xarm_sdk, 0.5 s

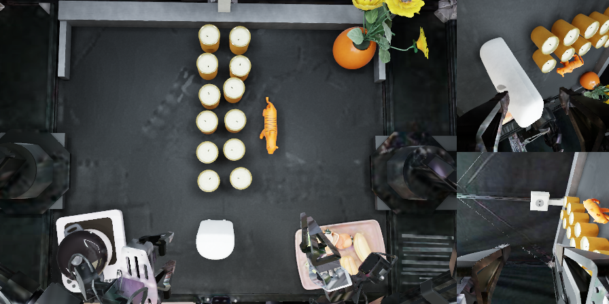R -93 -160 221, 96 30 -1, 0 -5 -100, 55. L -151 102 209, 42 -33 -85, 90 3 44, 54. Camera -9 6 856, 7 -3 -100, 0 -100 3
right.set_servo_cartesian([-93.0, -160.1, 220.6, -90.6, -3.0, -72.7])
right.set_gripper_position(849)
left.set_servo_cartesian([-150.8, 101.9, 209.2, 152.8, 17.7, 82.7])
left.set_gripper_position(835)

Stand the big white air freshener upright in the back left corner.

right.set_servo_cartesian([-91.8, -160.9, 225.7, -90.0, -3.1, -72.6])
right.set_gripper_position(848)
left.set_servo_cartesian([-146.8, 87.4, 213.8, 170.1, 19.1, 88.0])
left.set_gripper_position(850)
